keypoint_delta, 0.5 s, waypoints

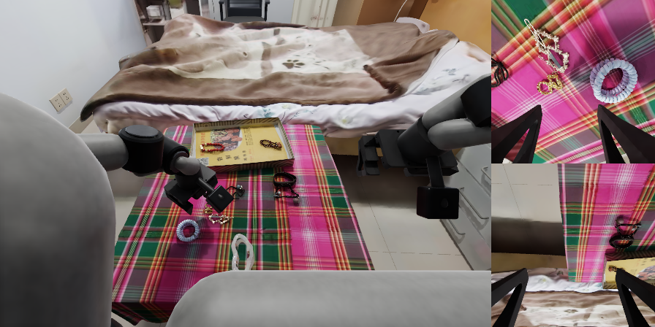R 263 312 284, 1 95 32, -100 1 2, 89. L -125 466 317, 0 100 0, -60 0 -80, 56. Base. Camera 528, 0 72 70, 100 1 0

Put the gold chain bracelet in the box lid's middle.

L515506524526499493474499509
